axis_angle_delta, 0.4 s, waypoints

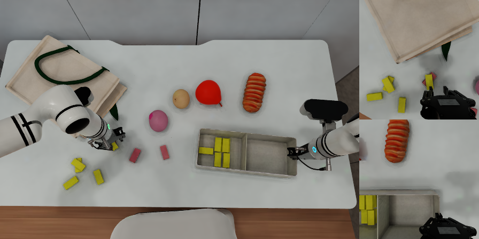R 267 -343 64, 0 0 -100, -12 -99 0, 2. L 323 204 52, 4 -2 -100, 51 -86 3, 32. Camera 149 -6 841, 30 1 -96, -1 -100 -1

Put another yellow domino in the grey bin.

right position: 0.0 0.0 0.0; gripper: 0.0
left position: 0.1 2.0 -1.0; rotation: 0.13 0.29 0.95 6.3; gripper: 3.2
